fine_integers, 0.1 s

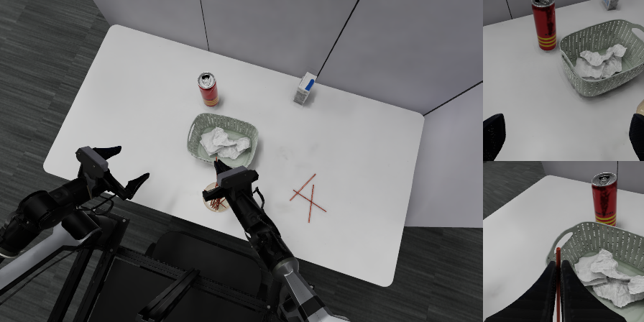R 266 6 225, 58 71 -39, 67 -70 -26, 2. L 198 222 227, 72 -31 -62, -39 -92 1, 99. Camera 147 -100 945, 20 7 -98, 32 -95 0
26645,608,22513,-21149,-6502,-12165,194,19806,22207,22677,26231,-5237,12603,9900

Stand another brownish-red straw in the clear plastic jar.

25988,765,20004,-21068,-6605,-12100,19,19813,22216,22669,26243,-5260,12612,9955
